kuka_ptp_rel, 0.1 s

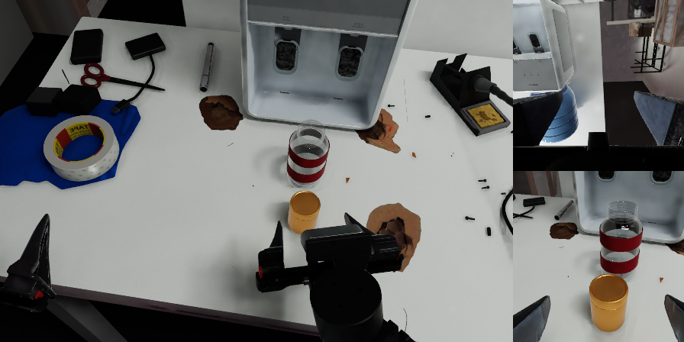R joints 48 101 38 43 29 11, 348 -28 101, 90 30 -31, 31 -95 -1, 87. L joints 2 4 5 0 1 5, 244 303 200, 100 -3 0, 3 100 6, 88. Camera 70 -3 611, 56 11 -82, 19 -98 0

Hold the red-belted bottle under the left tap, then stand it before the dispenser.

R: PTP_REL {A1 0.08, A2 0.51, A3 -0.31, A4 0.80, A5 0.11, A6 0.05}
R: GRIP(87.8)
